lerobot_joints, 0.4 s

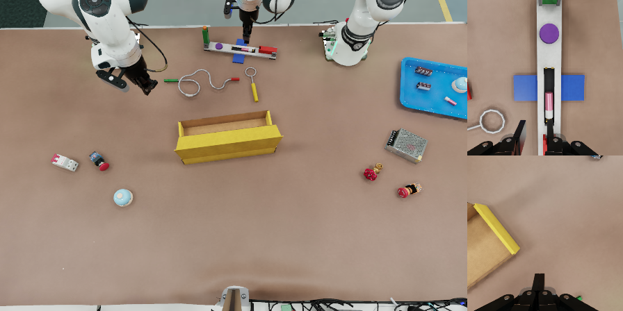R joints 20 -22 14 -145 7 124 58, 340 -281 243, 0 1 -100, -47 -88 -1, 1. L joints -93 1 1 -146 0 148 8, -9 72 109, -2 -1 -100, -99 16 2, 28. Camera 875 20 1044, -35 -1 -94, 0 100 -1
{"right_j1.pos": 20.2, "right_j2.pos": -21.8, "right_j3.pos": 13.9, "right_j4.pos": -145.1, "right_j5.pos": 7.3, "right_j6.pos": 124.5, "right_j7.pos": 58.0, "right_grip.pos": 1, "left_j1.pos": -93.1, "left_j2.pos": 1.0, "left_j3.pos": 1.1, "left_j4.pos": -146.3, "left_j5.pos": 0.1, "left_j6.pos": 147.6, "left_j7.pos": 7.9, "left_grip.pos": 31}

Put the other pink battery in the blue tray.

{"right_j1.pos": 20.2, "right_j2.pos": -21.8, "right_j3.pos": 13.9, "right_j4.pos": -145.1, "right_j5.pos": 7.3, "right_j6.pos": 124.5, "right_j7.pos": 58.0, "right_grip.pos": 0, "left_j1.pos": -85.0, "left_j2.pos": 3.9, "left_j3.pos": -9.7, "left_j4.pos": -147.2, "left_j5.pos": 4.2, "left_j6.pos": 150.7, "left_j7.pos": 2.0, "left_grip.pos": 31}
